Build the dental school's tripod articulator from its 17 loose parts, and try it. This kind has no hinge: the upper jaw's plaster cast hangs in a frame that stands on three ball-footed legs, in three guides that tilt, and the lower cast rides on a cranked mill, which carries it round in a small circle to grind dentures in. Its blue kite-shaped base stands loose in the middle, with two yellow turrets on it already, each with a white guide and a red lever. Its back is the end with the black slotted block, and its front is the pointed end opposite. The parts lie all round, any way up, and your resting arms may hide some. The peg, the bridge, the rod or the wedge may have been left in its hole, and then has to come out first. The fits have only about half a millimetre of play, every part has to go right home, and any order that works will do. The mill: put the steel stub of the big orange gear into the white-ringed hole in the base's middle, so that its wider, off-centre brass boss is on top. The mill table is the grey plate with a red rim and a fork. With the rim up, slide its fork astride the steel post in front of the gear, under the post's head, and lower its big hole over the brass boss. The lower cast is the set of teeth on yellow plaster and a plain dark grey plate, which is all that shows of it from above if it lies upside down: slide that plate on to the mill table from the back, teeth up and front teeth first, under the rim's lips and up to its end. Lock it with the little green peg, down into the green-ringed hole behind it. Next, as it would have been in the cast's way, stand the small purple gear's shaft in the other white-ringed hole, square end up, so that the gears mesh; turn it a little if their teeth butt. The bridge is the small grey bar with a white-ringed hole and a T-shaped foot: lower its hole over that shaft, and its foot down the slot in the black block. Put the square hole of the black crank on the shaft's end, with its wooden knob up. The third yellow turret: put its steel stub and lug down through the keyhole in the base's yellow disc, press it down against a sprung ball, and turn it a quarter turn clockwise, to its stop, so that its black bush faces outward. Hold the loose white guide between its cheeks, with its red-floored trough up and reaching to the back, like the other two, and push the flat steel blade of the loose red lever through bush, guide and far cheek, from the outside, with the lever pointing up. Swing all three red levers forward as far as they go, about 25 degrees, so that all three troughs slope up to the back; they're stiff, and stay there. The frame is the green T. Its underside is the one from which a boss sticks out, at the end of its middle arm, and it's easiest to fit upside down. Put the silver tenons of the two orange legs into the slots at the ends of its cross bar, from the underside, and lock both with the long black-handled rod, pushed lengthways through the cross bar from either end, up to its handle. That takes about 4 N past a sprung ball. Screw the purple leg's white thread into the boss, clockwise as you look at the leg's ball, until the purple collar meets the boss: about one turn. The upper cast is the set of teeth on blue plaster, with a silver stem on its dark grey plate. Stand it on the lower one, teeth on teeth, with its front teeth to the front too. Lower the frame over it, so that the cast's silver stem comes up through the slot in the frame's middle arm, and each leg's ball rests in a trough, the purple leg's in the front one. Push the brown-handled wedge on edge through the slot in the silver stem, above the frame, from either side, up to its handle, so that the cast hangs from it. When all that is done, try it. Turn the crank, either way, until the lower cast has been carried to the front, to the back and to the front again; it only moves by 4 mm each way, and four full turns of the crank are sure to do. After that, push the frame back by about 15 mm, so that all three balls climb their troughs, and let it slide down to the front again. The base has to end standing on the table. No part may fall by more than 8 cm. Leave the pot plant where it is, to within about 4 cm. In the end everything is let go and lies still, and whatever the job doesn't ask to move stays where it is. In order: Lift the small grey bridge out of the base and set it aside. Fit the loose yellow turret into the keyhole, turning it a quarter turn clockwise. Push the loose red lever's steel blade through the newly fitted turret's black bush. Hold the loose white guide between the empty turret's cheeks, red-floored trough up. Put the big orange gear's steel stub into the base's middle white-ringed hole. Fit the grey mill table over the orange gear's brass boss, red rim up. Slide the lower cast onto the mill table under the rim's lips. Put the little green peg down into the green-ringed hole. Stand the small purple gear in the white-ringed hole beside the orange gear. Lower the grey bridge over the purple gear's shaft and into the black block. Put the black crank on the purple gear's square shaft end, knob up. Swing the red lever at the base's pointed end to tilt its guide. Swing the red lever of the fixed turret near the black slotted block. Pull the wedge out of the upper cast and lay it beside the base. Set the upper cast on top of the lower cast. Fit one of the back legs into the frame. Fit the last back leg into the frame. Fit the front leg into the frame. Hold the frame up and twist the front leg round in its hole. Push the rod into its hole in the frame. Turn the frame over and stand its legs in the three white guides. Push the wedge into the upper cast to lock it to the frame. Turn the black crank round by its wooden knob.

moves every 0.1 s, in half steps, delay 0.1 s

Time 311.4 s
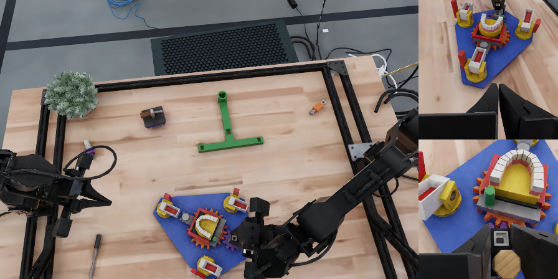C566 R508711274430571510514499599018 L439686291579560488486499401000

R498508500
R500508500
R500508500
R500508500
